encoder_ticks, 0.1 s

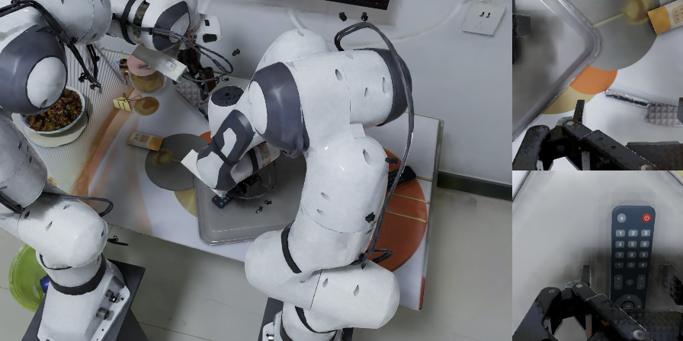R joints -7 10 40 -154 -20 160 79, 325 -4 39, 0 0 -100, 50 87 -1, 73. L joints -17 -4 5 -136 0 131 8, 477 145 207, 0 0 -100, 38 92 0, 88. Camera -353 -228 1136, 56 14 -82, 24 -97 0
1973,2161,2501,300,1820,3865,2950,73,1850,1997,2105,505,2047,3540,2140,88

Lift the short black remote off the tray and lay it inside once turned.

1972,2164,2499,304,1819,3864,2948,32,1850,1997,2105,505,2047,3540,2140,88
